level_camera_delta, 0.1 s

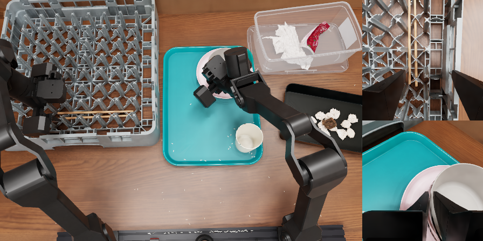R 83 838 448, -37 70 61, 74 -18 65, 5. L -341 749 301, 25 97 0, 3 -1 -100, 58. Camera 911, -1 94 34, 100 2 0

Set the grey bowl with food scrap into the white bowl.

R500500500500500499515 L500500500500500500501
